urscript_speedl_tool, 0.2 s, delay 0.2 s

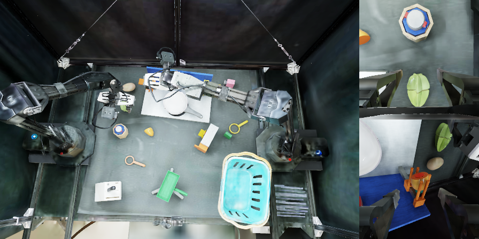R -104 875 431, -44 83 34, -89 -44 -9, 61. L -261 978 352, -2 97 -25, -99 1 13, 61. Camera 1043, 1 95 30, 100 -1 0

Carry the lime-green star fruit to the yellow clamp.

speedl(in_tool([0.000, 0.002, -0.003, 0.01, 0.00, -0.01]), a=5) # right
rq_move(0) # right
speedl(in_tool([0.001, 0.001, 0.002, 0.00, 0.00, 0.00]), a=5) # left
rq_move(1) # left
